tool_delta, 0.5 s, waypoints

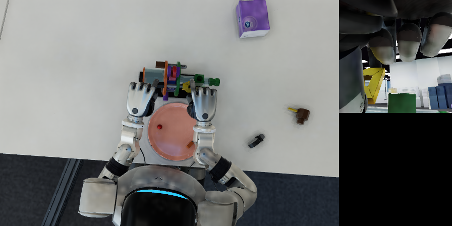R 65 777 172, -24 67 70, -9 70 -70, 36, tips -14 -73 126, -14 -122 125, -1 -82 78, 13 -84 74, 29 -88 66. L -37 770 176, 66 50 56, 0 -75 66, 18, tips 22 76 131, 19 106 131, 20 80 83, 32 82 74, 44 86 63. Camera 899, 0 99 12, 100 0 0

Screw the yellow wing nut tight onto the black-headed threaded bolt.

R498499500427498519464t500500500i500500500r500500500 L500500500500500500482t500500500i500500500m500500500
